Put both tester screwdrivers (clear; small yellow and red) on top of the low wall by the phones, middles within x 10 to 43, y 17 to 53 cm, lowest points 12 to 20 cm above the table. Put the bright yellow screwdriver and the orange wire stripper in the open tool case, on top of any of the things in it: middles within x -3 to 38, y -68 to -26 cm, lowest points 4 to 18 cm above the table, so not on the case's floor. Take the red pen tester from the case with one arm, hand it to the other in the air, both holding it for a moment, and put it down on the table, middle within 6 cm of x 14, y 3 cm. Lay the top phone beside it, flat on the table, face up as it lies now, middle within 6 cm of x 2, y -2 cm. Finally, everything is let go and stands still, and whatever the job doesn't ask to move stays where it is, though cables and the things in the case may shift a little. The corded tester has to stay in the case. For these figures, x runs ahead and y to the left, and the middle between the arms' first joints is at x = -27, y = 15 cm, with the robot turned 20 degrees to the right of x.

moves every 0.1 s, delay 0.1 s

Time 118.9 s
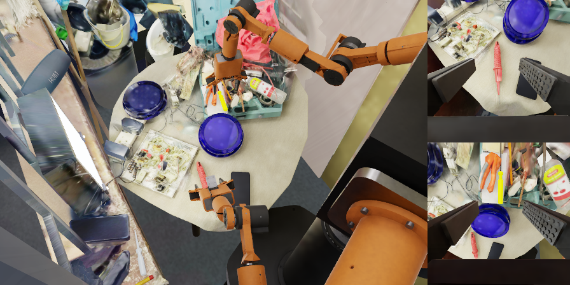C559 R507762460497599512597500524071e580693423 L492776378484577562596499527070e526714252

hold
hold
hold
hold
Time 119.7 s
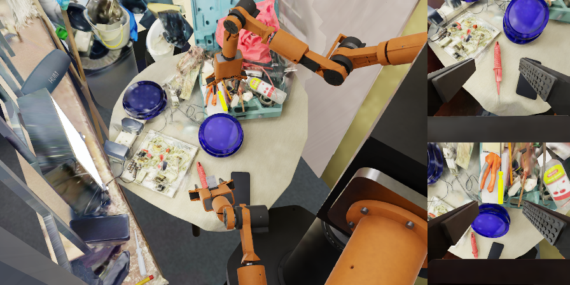C559 R507762460497599512597500524071e580693423 L492776378484577562596499527070e526714252

hold
hold
hold
hold
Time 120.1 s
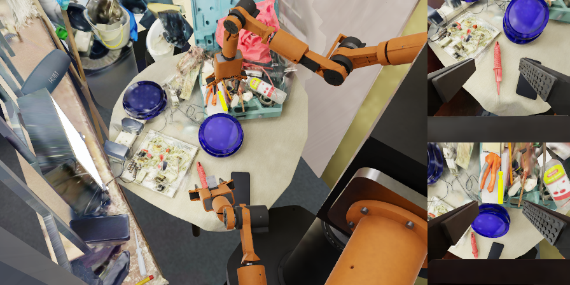C559 R507762460497599512597500524071e580693423 L492776378484577562596499527070e526714252

done
